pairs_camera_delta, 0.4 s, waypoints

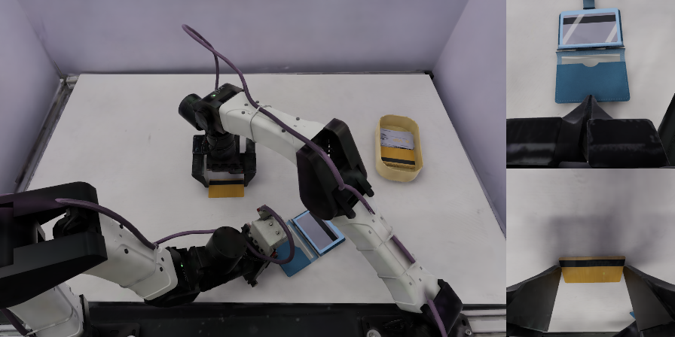R -65 29 836, 1 43 90, 100 -3 0, 84. L 43 178 719, 76 -12 64, 54 68 -51, 0. Camera 705, 0 -59 -80

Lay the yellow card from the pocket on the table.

R: position x=-1 y=+1 z=-1 rotation rx=-0.8 ry=-0.2 rz=+0.2 grip=-6 | L: position x=+0 y=+0 z=+0
